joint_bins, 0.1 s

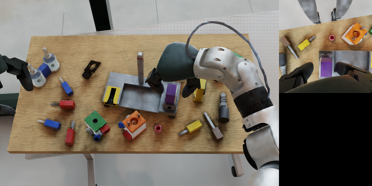R joints -62 -33 33 32 -26 -45 39, 324 -47 184, -26 5 -97, 17 99 1, 42, tips -28 53 125, -26 100 122, -53 37 50. L joints -33 62 10 19 7 -4 -68, 279 261 248, -34 -59 -73, 92 -37 -13, 50, tips 22 51 121, 23 108 118, 49 35 46. Camera 1 3 803, 46 3 -89, 1 -100 -3

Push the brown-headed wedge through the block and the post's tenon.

124 125 127 127 132 125 132 132 128 128 128 128 129 128 128 128 128 128 128 128 128 128 128 128 150 128 128 128 128 128 128 128 128 128
